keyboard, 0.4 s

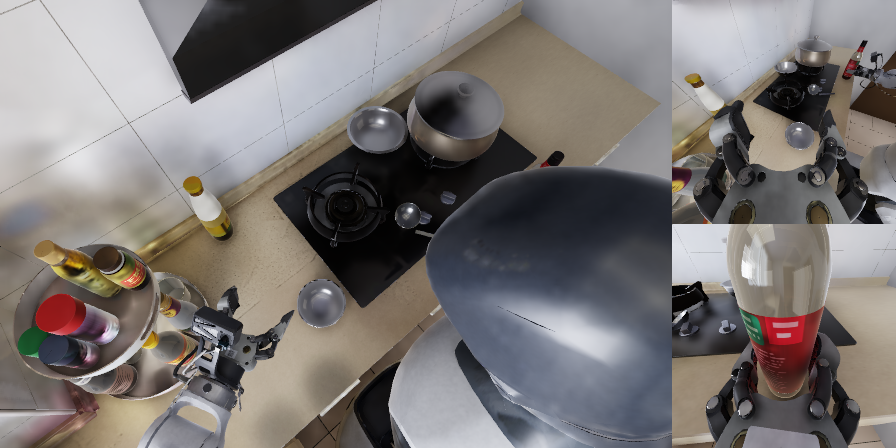R 519 906 546, -57 -1 82, 82 0 57, 70. L -126 665 171, 37 14 92, 93 0 -38, 95. Camera 980, 0 90 43, 100 0 0

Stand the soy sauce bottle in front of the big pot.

R> a1 r6 w2 i1 x41
